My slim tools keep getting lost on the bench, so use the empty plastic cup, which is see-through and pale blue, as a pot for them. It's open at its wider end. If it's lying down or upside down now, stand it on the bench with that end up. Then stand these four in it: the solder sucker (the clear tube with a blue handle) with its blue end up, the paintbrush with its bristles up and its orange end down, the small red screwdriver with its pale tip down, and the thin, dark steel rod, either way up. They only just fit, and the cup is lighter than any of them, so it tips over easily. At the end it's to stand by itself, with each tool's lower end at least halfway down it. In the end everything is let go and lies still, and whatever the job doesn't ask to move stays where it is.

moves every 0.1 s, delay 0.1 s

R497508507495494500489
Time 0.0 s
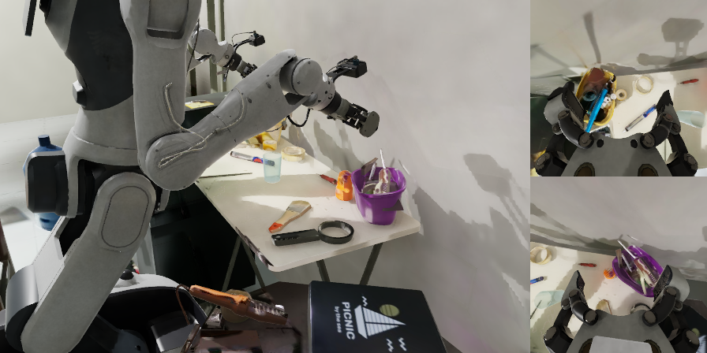C523 R558576509566557548560498420121e457571440 L501572616578556528535499406121e387567565

R495516515490487500490
R495520518487484500484
R496519517487485500489
R495519518487485500483
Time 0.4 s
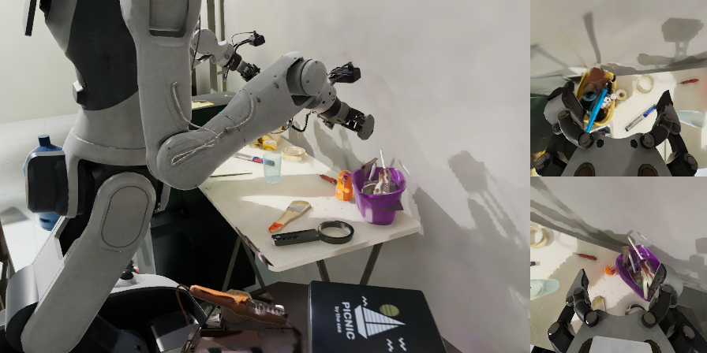C523 R556583515556566551575486435102e463570438 L501572616578556528535499406121e387567565

R495520518487484500488
R496519518488484500483
R496519517488485501488
R496519517488485502481
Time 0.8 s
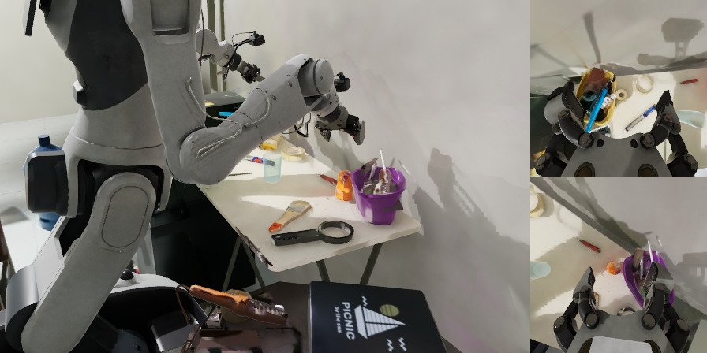C523 R554591522544575550587477457082e473569439 L501572616578556528535499406121e387567565

R497519517488485503487
R498518517488485504480
R498518517489485505486e533489512
R499517517489485505481e533487512
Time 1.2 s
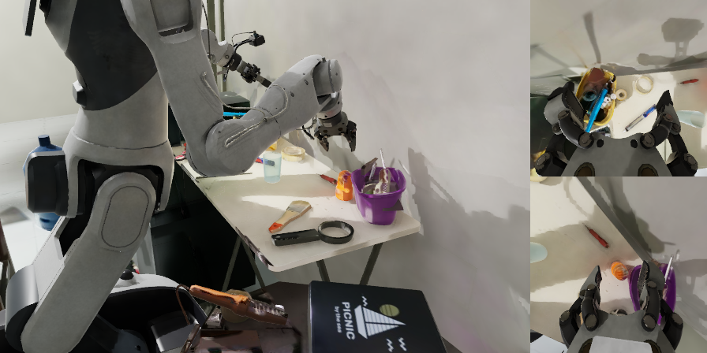C523 R551599529528585545596478482058e483566444 L501572616578556528535499406121e387567565

R501517513489484504488
R501514513490484504487
R500513512490484505492
R500511513491483505494e533479513
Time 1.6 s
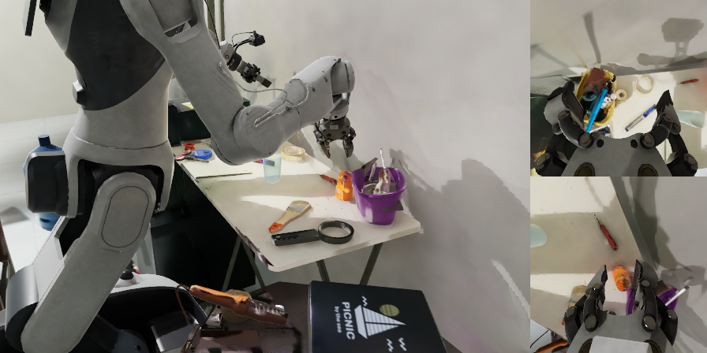C523 R550606534512593536598484508041e494561450 L501572616578556528535499406121e387567565

R502510511492483504500e534475511
R506509505492483502500
R505509506492483503500
R502509509493483504500e524475522
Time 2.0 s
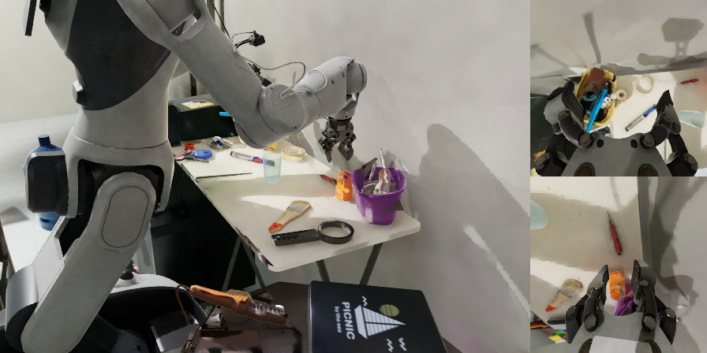C523 R550611537498596527594492534039e506552457 L501572616578556528535499406121e387567565

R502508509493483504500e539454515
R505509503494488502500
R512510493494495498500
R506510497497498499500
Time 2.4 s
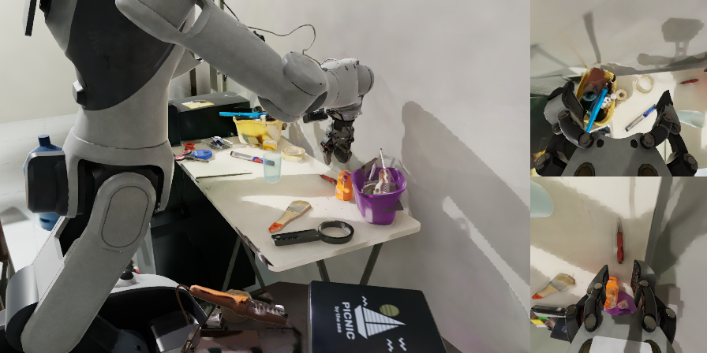C523 R551615540490598519587499550039e514541462 L501572616578556528535499406121e387567565

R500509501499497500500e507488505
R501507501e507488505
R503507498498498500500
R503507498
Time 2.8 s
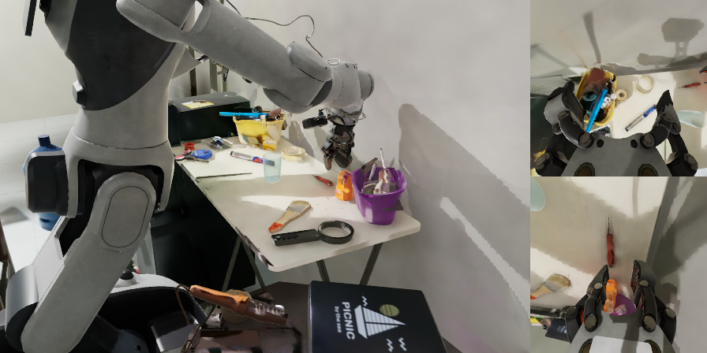C523 R550619540489598518585500552039e516537464 L501572616578556528535499406121e387567565

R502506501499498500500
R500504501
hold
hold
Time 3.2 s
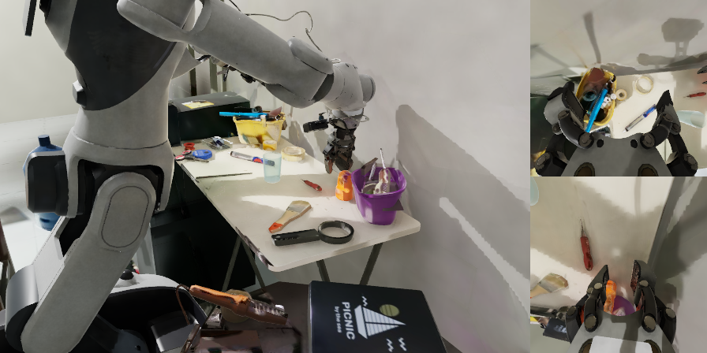C523 R551620540488598517584501554039e517536466 L501572616578556528535499406121e387567565

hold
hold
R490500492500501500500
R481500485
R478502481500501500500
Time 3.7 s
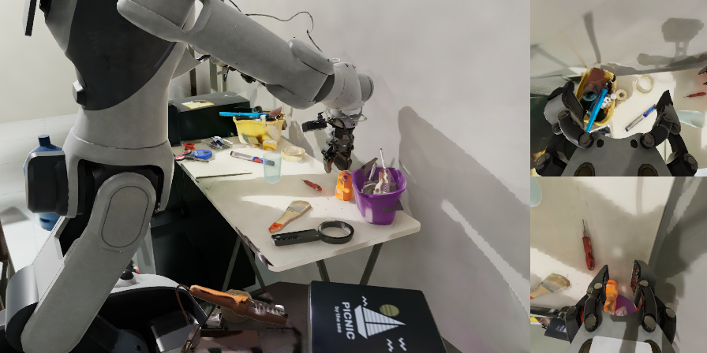C523 R547620538489598517585500553039e517536462 L501572616578556528535499406121e387567565

R487502487
R489502490e505492486
R489501491e506490487
R491501489499500500500
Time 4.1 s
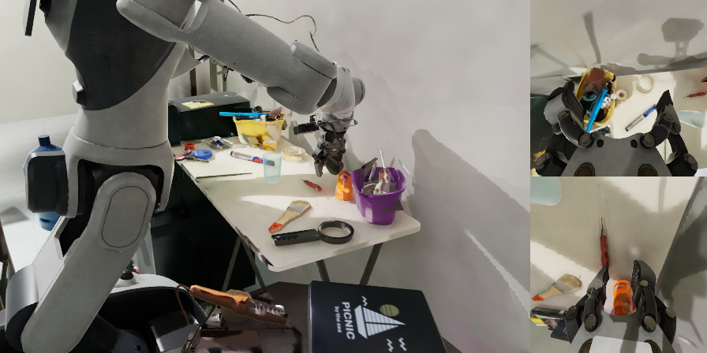C523 R542621534489598517585500552039e518536454 L501572616578556528535499406121e387567565

R493500492
R493501494
R492502494
R492502494500501500500e503494493
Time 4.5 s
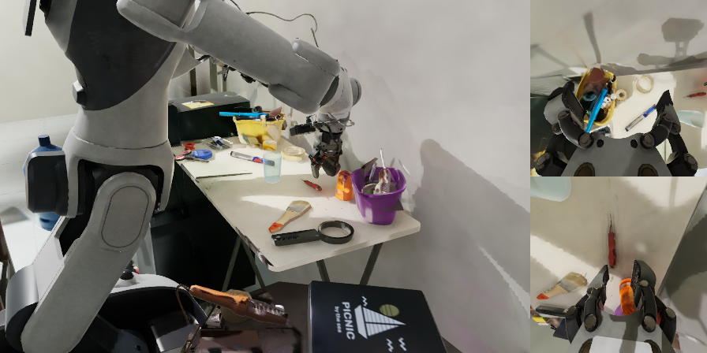C523 R540620532489598517585500552039e519535451 L501572616578556528535499406121e387567565

R492502494e503493493
R495500494
R498499497
hold
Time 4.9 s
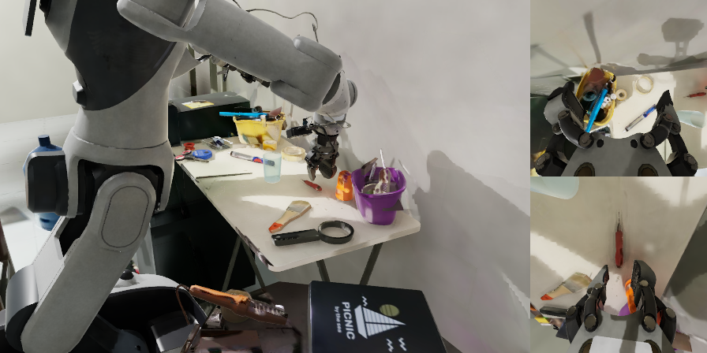C523 R538621530490598517586500551039e519533449 L501572616578556528535499406121e387567565

hold
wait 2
R500503500
R500506500
R500508500
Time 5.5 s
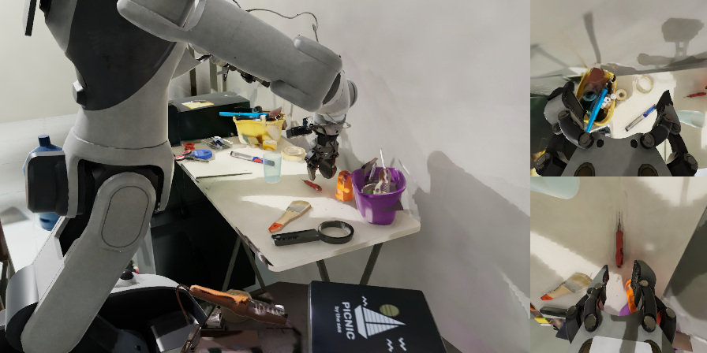C523 R538622530490598518586500551039e519533449 L501572616578556528535499406121e387567565

R498509500
R498509500
R499510499
R499510499e502497505
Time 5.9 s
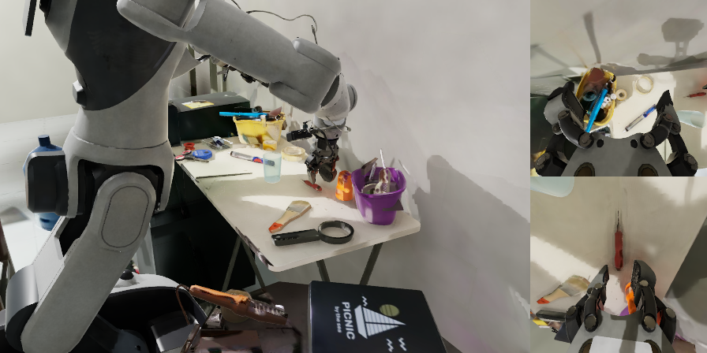C523 R538625530490598518586500551039e519534450 L501572616578556528535499406121e387567565

R498509499e502496505
R501507499499501500500
R501507501
R500506501
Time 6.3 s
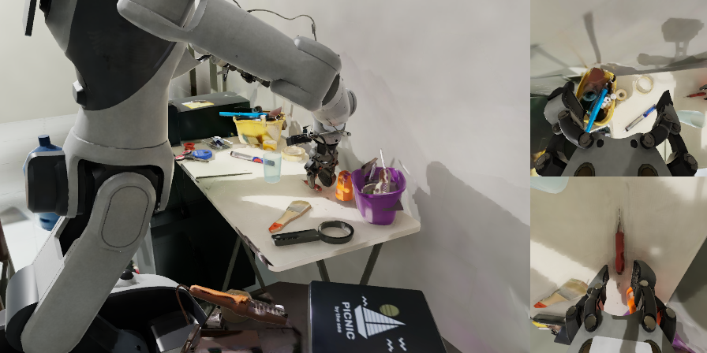C523 R538627529490598517587500550039e519534451 L501572616578556528535499406121e387567565

R498506500
R499506500
R499506500
R499506499
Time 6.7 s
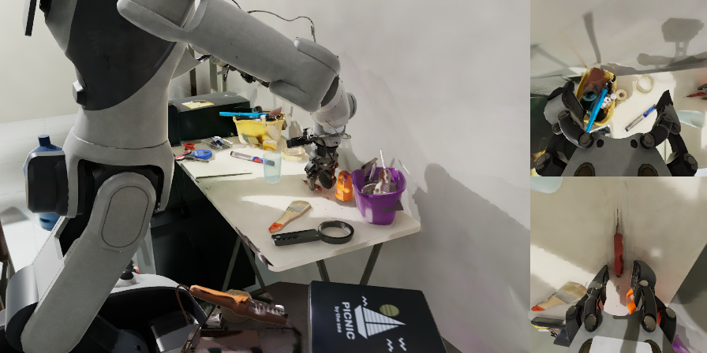C523 R538629530490598517587500550039e519534452 L501572616578556528535499406121e387567565

R499506499e502496503
R498507499e502496504
R500500500500500500500
R500500500
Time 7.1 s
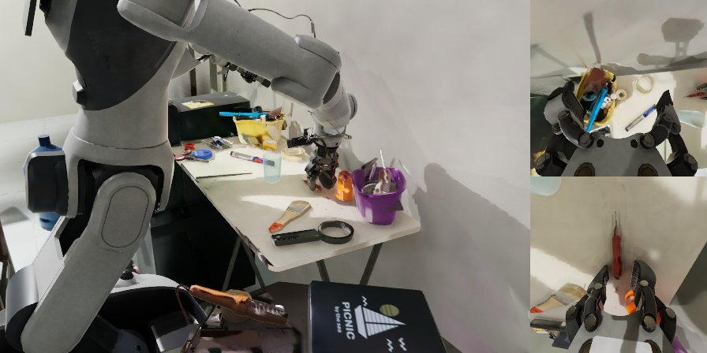C523 R538629531489598518587500550039e520533452 L501572616578556528535499406121e387567565

hold
hold
R500501499500500500461
R500501499500500500461
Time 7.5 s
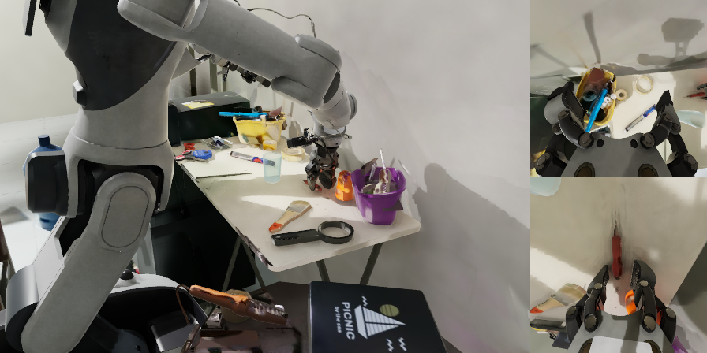C523 R538629530489598519587500550025e520533452 L501572616578556528535499406121e387567565

R500501500500500500475
R500501500500500500490
R500501500500500500490
R500501499500500500490
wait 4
R499487499499502501490
R499473499498503502490
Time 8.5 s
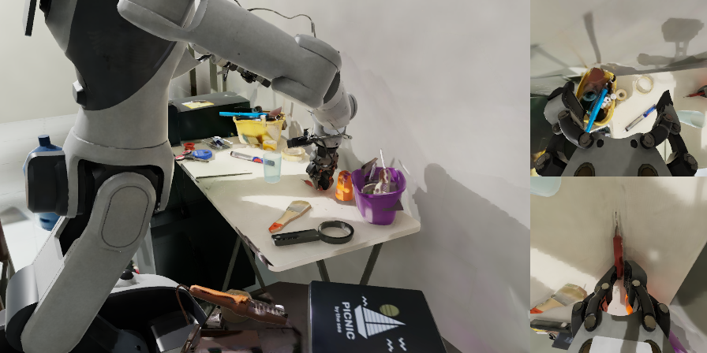C523 R538629530489598518587501550011e520533452 L501572616578556528535499406121e387567565

R500473502497509504490
R500481502495514506490
R497487500494515507490
R498487501494515507490
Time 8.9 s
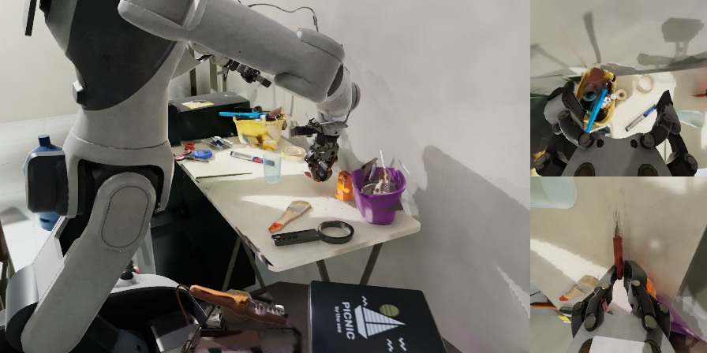C523 R536621529482598513594513533011e521530452 L501572616578556528535499406121e387567565

R498487501494515508490
R498487501494515508490
R498487501494515507490
R498487501494515507490
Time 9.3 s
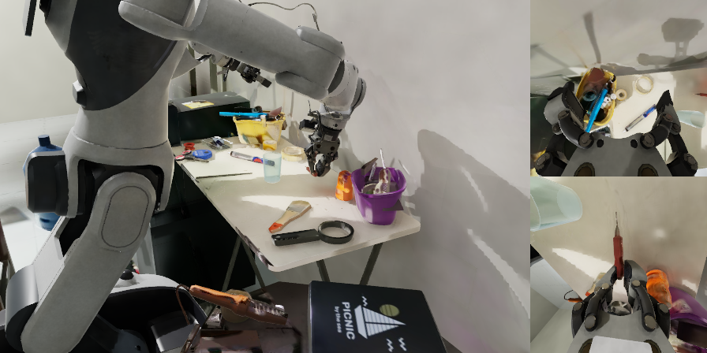C523 R534616528473596508596526509011e521529455 L501572616578556528535499406121e387567565

R498487500494516508490
R498488500494516508490
R498488500494515508490e504490507
R497487501494515508490e505487507
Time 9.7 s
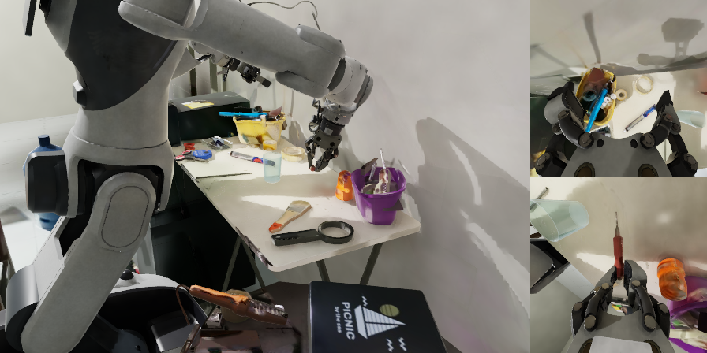C523 R531612527463593507591538485011e522528457 L501572616578556528535499406121e387567565

R499487499493515506490
R498488499493515507490
R496488500494515508490
R497488503494516508490
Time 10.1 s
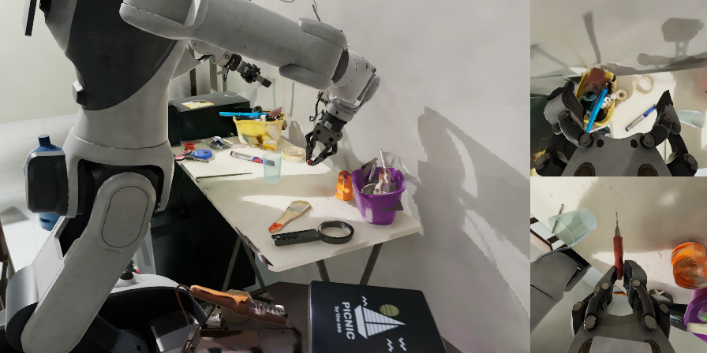C523 R530608526455589506581544461011e523525458 L501572616578556528535499406121e387567565

R495489505494515509490e503490506
R495489506495515509490e503489507
R497490507494515507490
R495490510495515508490
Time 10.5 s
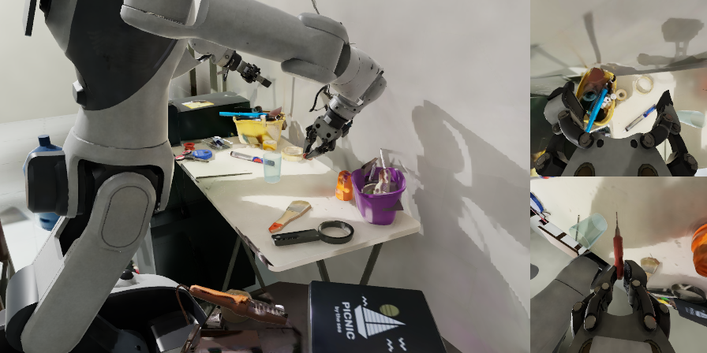C523 R528604528446583510563549440011e523524460 L501572616578556528535499406121e387567565

R492490513496515509490
R491491514496515510490
R490492516496515510490e500497506
R489492519497515510490e501497506
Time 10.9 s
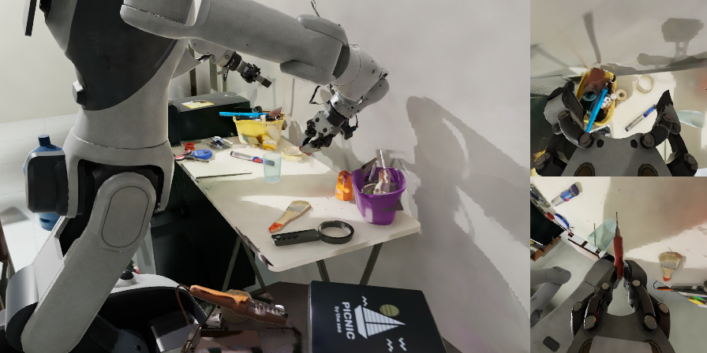C523 R524600533438577517544552426011e523524461 L501572616578556528535499406121e387567565

R491493519496515509490
R491492520497516509490
R489492520497515510490
R487491519497514511490
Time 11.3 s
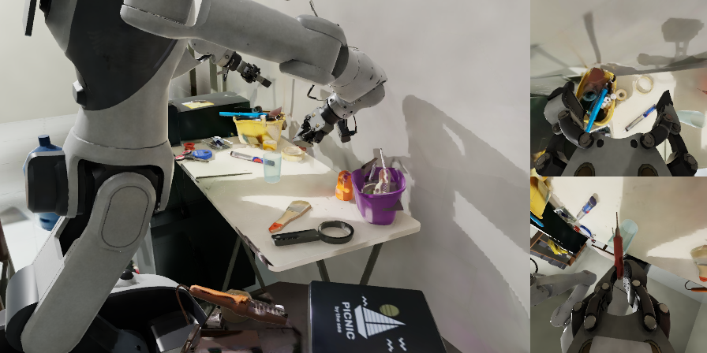C523 R520597541433568529515551415011e522525462 L501572616578556528535499406121e387567565

R487492518496514511490
R485491516495513511490
R483490514495513511490e500501495
R483489512494512511490e501500493
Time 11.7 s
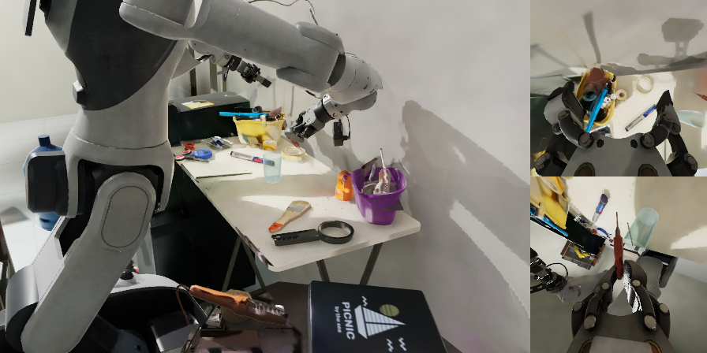C523 R514593548430559539488545412011e522528461 L501572616578556528535499406121e387567565

R485490506492509510490
R486489506494508509490
R488492504496506508490
R485490503494507510490
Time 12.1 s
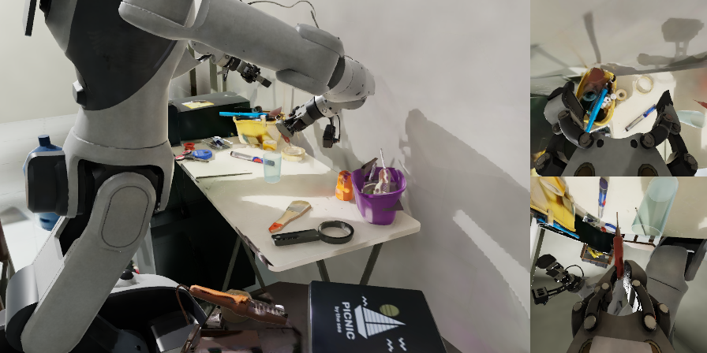C523 R509591550428555542474534410011e522528459 L501572616578556528535499406121e387567565

R481488503491508512490e505488496
R486490502495504507490e506485499
R498499497
R502498500
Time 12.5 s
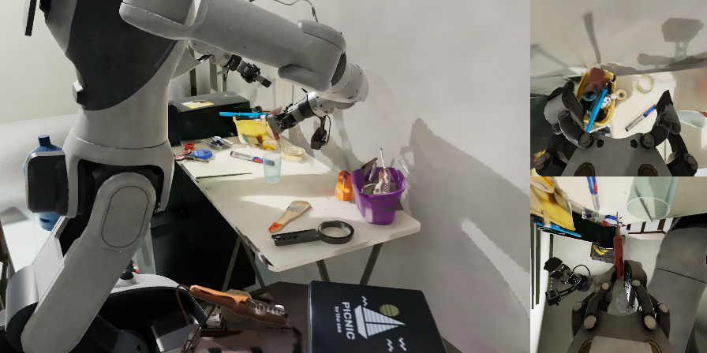C523 R504588551425551543463522410011e522526458 L501572616578556528535499406121e387567565

R500498501
R500498501
R500498501
R500498501
R500498501
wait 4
R492495500496503506490
R484490500492507511490
R483492496490507510490
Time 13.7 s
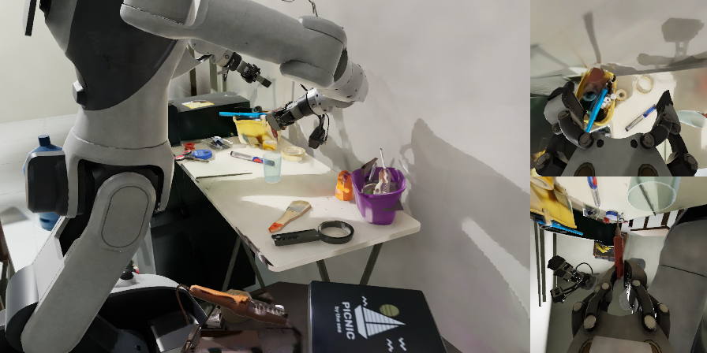C523 R500584552423546545457515411011e524523458 L501572616578556528535499406121e387567565

R484493495490506510490
R492503495493504507490e504484506
R500513494496501503490
R504520495
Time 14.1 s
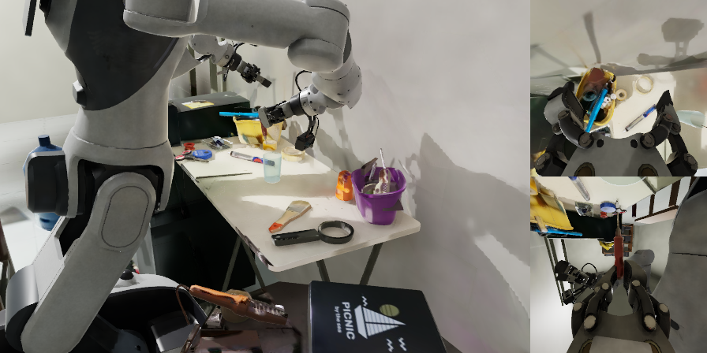C523 R496584550421542545451501413011e525518459 L501572616578556528535499406121e387567565

R506522497
R503526497e498504515
R502527499e497503518
R501526498
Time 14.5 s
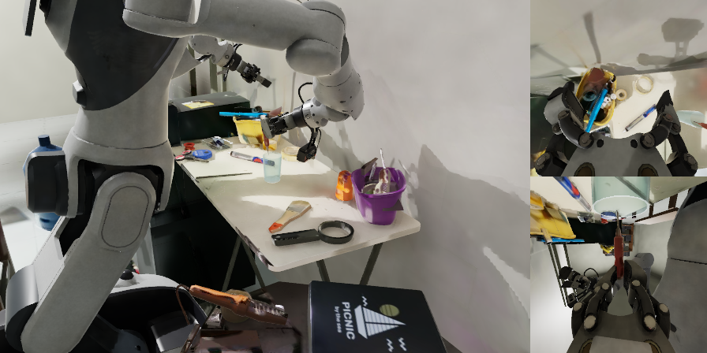C523 R498593550421541546450501413011e524520463 L501572616578556528535499406121e387567565

R501521499
R500518499
R500511499e498499510
R500509499e499497510
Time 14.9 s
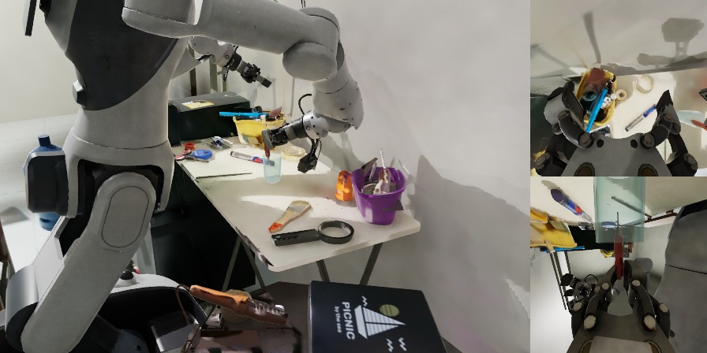C523 R498599550421541546450501413011e523522467 L501572616578556528535499406121e387567565

R501509498
R502509500
R501510500
R500510499
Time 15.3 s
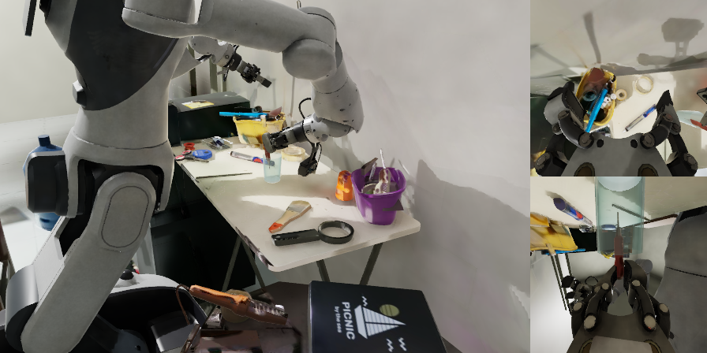C523 R499602549421542545450501413011e522522470 L501572616578556528535499406121e387567565

R500510499e498500509
R500507499e499497509
R500504499
hold
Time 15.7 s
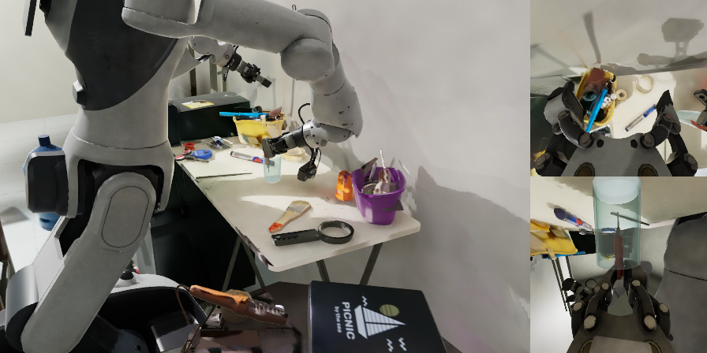C523 R499605549421542545450500413011e521523473 L501572616578556528535499406121e387567565

hold
hold
hold
R501501500500500499514 L502511490501505505483
R501501500500500499511 L503522479502510510483
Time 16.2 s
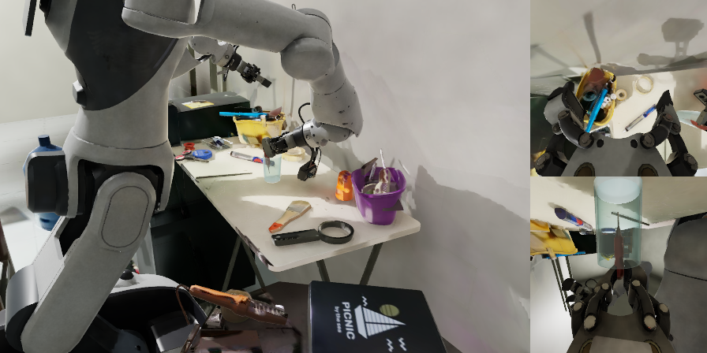C523 R499605549421542545450500413012e521523473 L501573615577558527533500406116e387567566

R500500500500500500508 L503519482502508509488
L503519482502509509482
L503524478502512511483
Re500494506 L502517484501508508489
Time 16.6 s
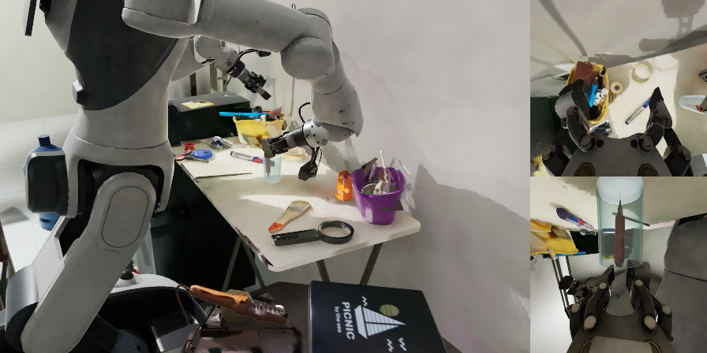C523 R499605549422542545450501413020e521522474 L501583606571569518518506402090e388567569

Re500493507 L502515485502508509485
R500501498 L500519481503512512486
R509491493 L499521480503514513481
R518482488 L498519482503514513488
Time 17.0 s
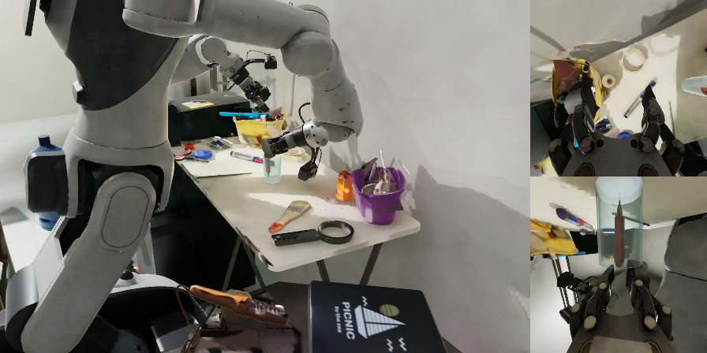C523 R499603549421542545451500413020e522520474 L501591599561579510502511401071e392566574

R518483484501496496500 L498518483503513513483e512495525
R510488482502493493500 L498518483503513514489e513494527
R500493481503489492509 L497518485504513515487
R495497479504486490509 L498517485504513514492
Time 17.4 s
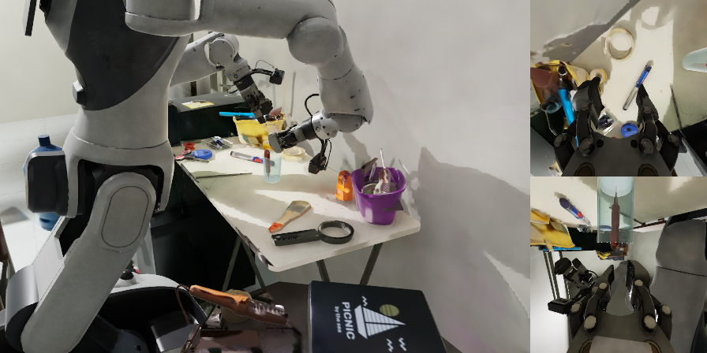C523 R504599543421546540457506410022e524514472 L499597593547588504484513402054e396564583

R493498480504486490511 L499516486503512514491
R493498480504486490507 L498516489504511516495e527461571
R495500480504486489509 L498516496507511517500e537455563
R496501480504485489506 L499515496507510516500
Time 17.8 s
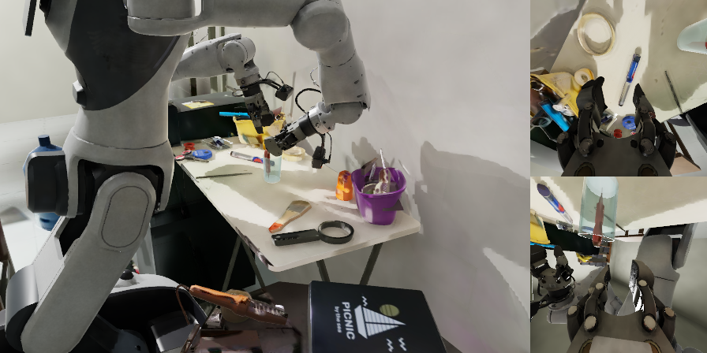C523 R501599534422557525481517403036e525506471 L498606585524597500464509407045e408553601

R499502480504486489509 L499515496506509516500
R502503480503486489507 L499515495505509517500e549462517
R505505480503486489509 L500514496506509517500e551463507
R507506481503486489506 L502513495506509516500
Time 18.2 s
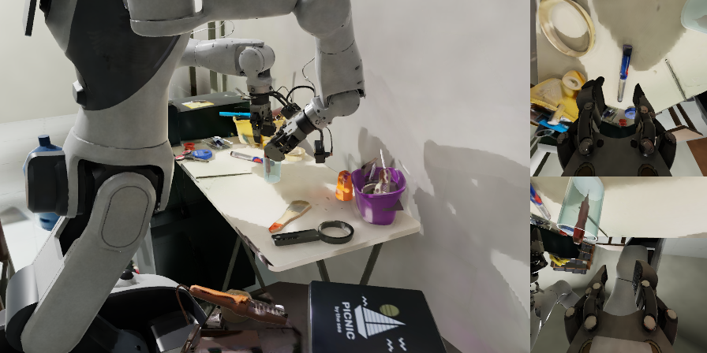C523 R502601525428569513505524403047e526500470 L497612582500600504451503413045e425540609

R508508481503486489508 L502522496504507513500
R510509482503486489506 L502532497503505509500e528495482
R507505489501491493500 L499524498502502505500e518493491
R509506489501491493506e501497495 L499507501
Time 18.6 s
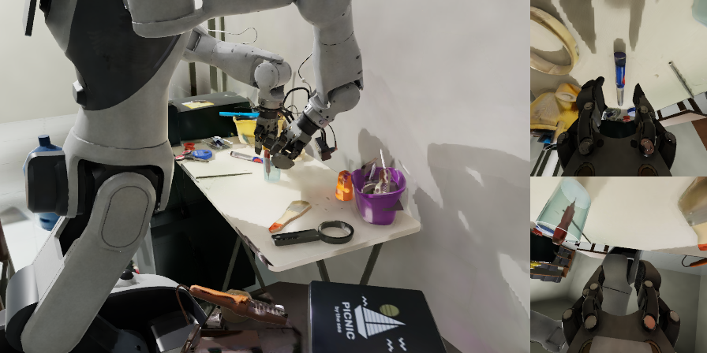C523 R505604519436577505524525406054e526496470 L497621580487599508444499417045e437535606

R514510485502488490505e501497494 L502499502
R514511483503487489508
R514511482503486489506 Le508485504
R513510481502486489506 Le510482505
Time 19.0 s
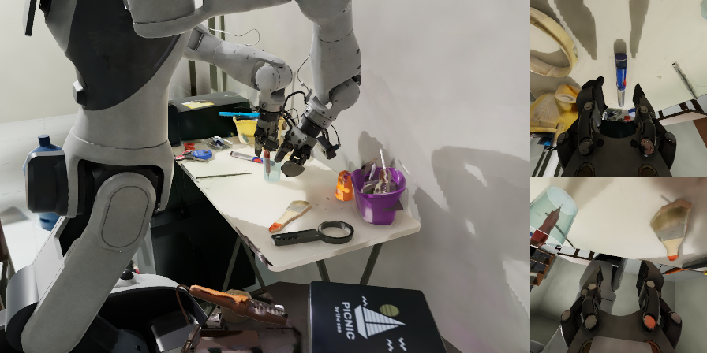C523 R512608512450586496546523414063e526493469 L497622579486599507445499417045e439533606

R512509482502486489500 L501498504
R509508483502485489500 L500499502
R508507483501485489500
R505505483500485489500 Le507487502
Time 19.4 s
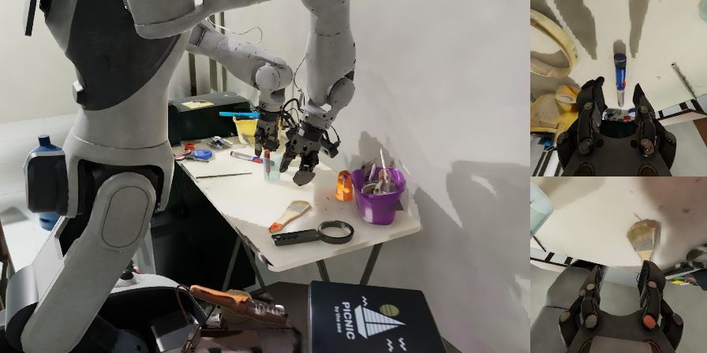C523 R517612505466594490566516427066e525489468 L497622580487599509444500417045e441529607

R504504484500485489500e499492496 Le509484502
R503504484500485490500e500493495 L501498504
R502504485501485491500
R501507489500490494500
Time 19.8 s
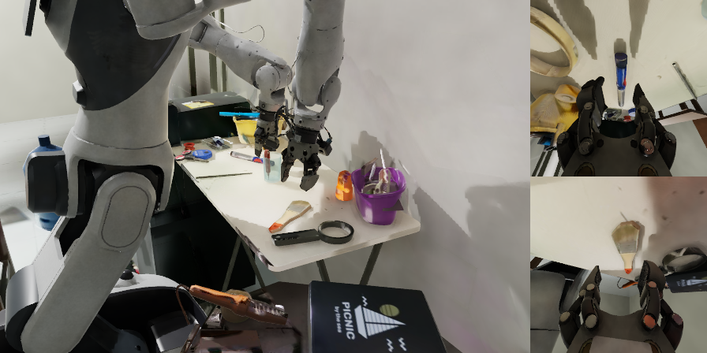C523 R519614499484598486582505443066e525487468 L497622581487599509444500417045e443525608

R499510494500496497500 Le506490500
R499511497500498498500 Le508488500
R498510496 L501499502
R499509497500498499500
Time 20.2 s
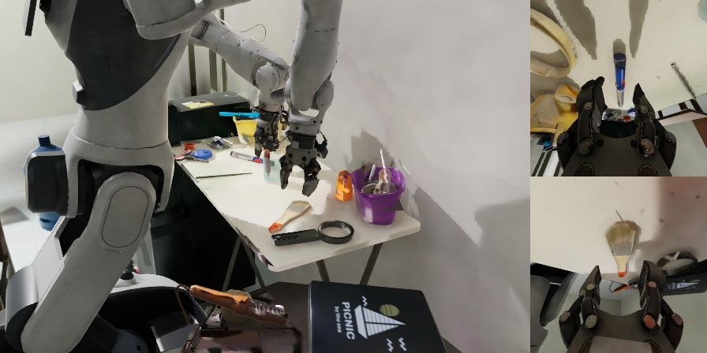C523 R519618497488598485585502447066e525487469 L497622581487599509444500417045e444523608

R501508498
R500508498499498499500
R500507498 Le506490499
R500505499 Le506490499
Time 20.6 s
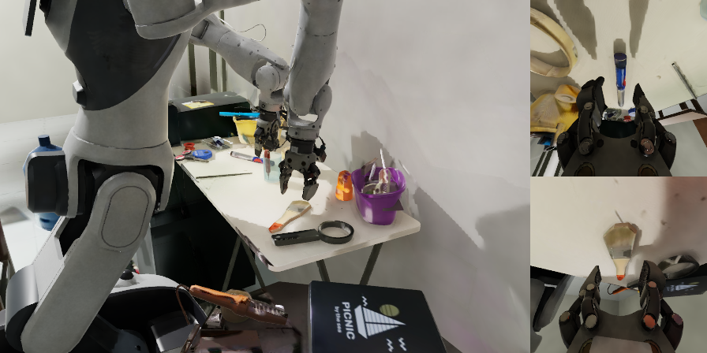C523 R519621497490598484586501449066e525489470 L497622580486599508444499417045e445522608

R500502499 L501499503
hold
hold
hold
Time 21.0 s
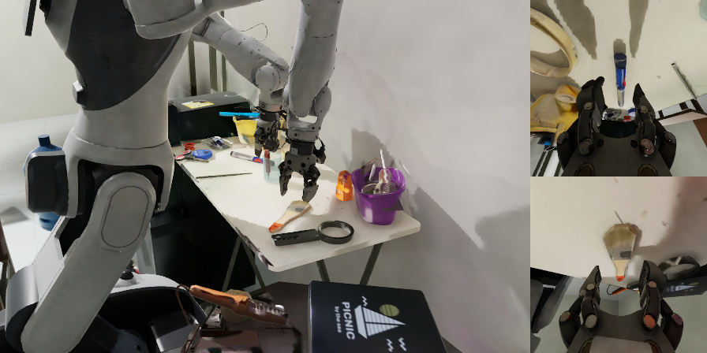C523 R520621497490598484586501449066e525489470 L497622581487599509444500417045e446520607

L500507500
L500512500
L497514499
L497511500
L498509500
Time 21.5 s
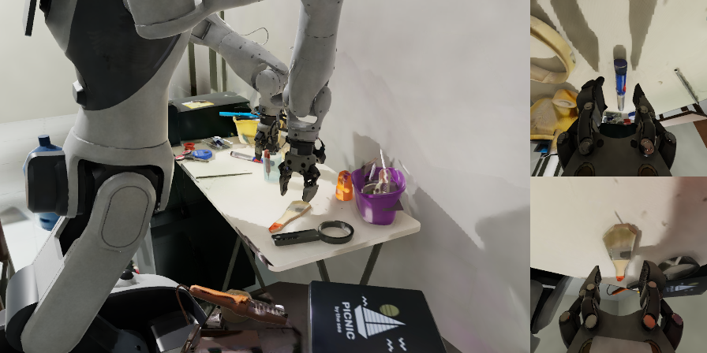C523 R520621496490598484586501449066e525489470 L497625580487599509444500417045e447522606

L499509500
L498508500
L498507500e503499497
L499508500e504499496
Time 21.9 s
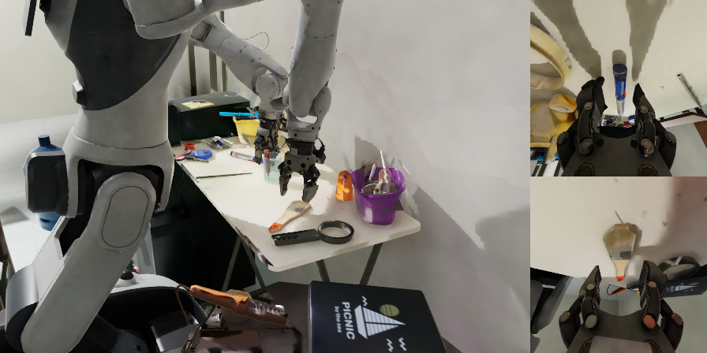C523 R519621496490598484586501449066e525489470 L496629580487599508444500417045e447523605

L500504501
L500501501500499500460
L499501501500499500460
L498501501500500500469
